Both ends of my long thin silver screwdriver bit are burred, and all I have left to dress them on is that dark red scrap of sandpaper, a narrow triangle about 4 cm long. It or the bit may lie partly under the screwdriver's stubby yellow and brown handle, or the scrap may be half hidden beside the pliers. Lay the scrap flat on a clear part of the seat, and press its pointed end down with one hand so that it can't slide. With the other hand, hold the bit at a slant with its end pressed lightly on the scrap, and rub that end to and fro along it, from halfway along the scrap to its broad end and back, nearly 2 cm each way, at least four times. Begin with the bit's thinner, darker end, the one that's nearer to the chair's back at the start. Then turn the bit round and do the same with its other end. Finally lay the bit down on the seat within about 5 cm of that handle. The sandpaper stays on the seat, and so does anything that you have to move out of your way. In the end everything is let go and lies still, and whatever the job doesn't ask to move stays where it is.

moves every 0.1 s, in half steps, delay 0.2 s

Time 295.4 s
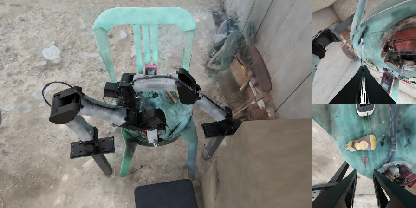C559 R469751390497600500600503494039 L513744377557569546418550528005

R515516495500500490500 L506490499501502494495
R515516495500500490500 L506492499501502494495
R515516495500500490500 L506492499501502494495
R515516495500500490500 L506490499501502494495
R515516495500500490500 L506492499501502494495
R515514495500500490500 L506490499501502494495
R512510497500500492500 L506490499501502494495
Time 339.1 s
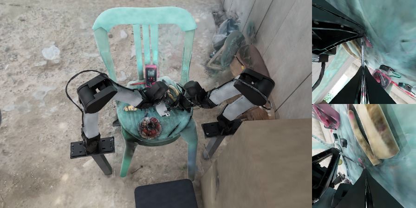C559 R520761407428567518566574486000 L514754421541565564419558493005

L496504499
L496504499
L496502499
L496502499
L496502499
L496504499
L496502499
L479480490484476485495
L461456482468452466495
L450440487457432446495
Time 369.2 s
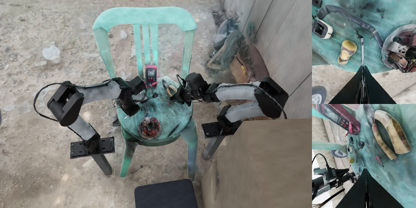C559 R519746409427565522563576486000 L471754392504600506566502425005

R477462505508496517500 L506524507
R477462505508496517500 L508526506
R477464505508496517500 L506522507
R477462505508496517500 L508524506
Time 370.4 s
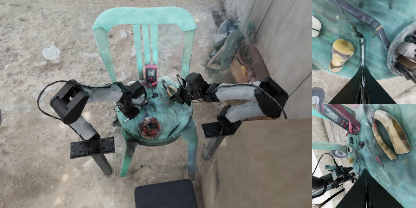C559 R519746409427565522563576486000 L471762392504600506566502425005

R477464505508496517500 L505522505
R477462505508496517500 L505522505
R477462505508496517500 L505524505
R477464505508496517500 L500500500500500500495
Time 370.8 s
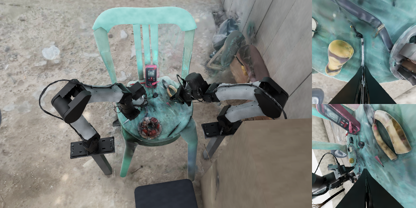C559 R519746409427565522563576486000 L472763393505600507566502425005

R477464505508496517500 L500500500
R477462505508496517500
R477462505508496517500
R477464505508496517500 L500500500500500500514
R477462505508496517500 L500500500500500500506
R477462505508496517500
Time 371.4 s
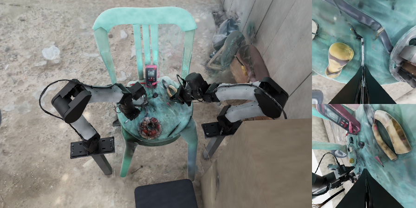C559 R519746409427565522563576486000 L472763393506600508566502425007

R477464505508496517500
R477462505508496517500
R477462505508496517500
R477462505508496517500
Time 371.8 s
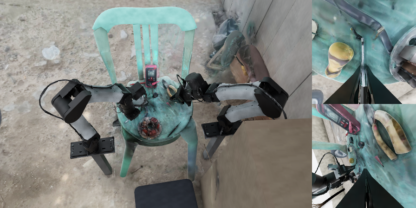C559 R519746409427564522563576486000 L472763393506600507566502425012

R477462505508496517500 L500478502
R477462505508496517500 L500454502
R477464505508496517500 L497424497
R479468507507496513500 L495402495
R485476505507496511500 L479390480
R486480503504496507500 L464384467
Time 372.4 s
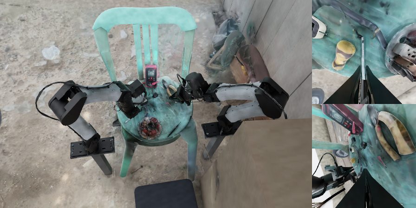C559 R517744410425562523561579488000 L472752393508599509566502425012

R488482503504496507500 L464422469495500505500
R488484503504498507500 L474460477494500508500
R488484503504498507500 L482494484492500508500
R488484503504498507500 L492500494495500507500
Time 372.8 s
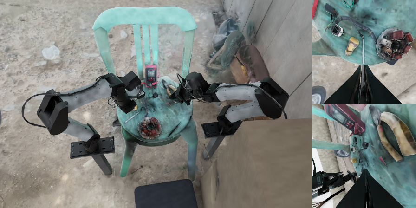C559 R517744410424561523560579489000 L468740389508599509566502425012

R490486502503498505500
R490486502503498505500 L503498503
R492488502 L505498505
R492488502 L505498505
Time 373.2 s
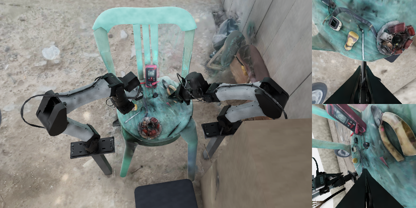C559 R517743410424560523560580489000 L467740388506600508566502425012

R492488502 L505498505
R492488502 L504498507
R493488504 L504498507
R493488504 L506498507
R495490503 L505498505
R495490503 L505498505
R495492503 L506498507
R494492501 L506498507
R495492503 L506498507
R497492503 L505498505
R497492503 L506498507
R496492501 L504496507
R496492501 L504496507
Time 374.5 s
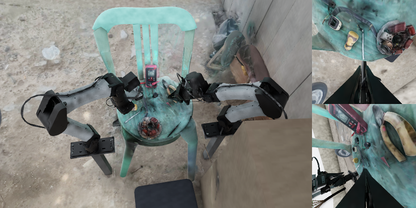C559 R516743410423559523559580490000 L467740388506600507566502425012

R496492501 L505496505
R497492503 L505496505
R497492503 L506496507
R496494501 L504496507
R496494501 L506496507
R496494501 L505496505
R496494501 L505496505
R496494501 L506496507
R496494501 L504496507
R496496501 L506496507
R498496500 L505496505
L505496505
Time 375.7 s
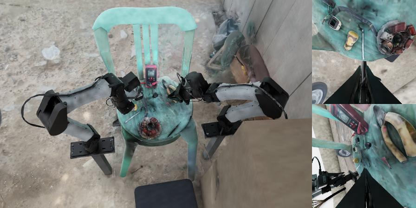C559 R516742410423559524558581490000 L467740388506600507566502425012

L506496507
L504496507
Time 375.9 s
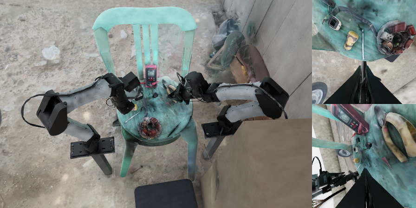C559 R516742410422559524558581490000 L467740388506600507566502425012

done
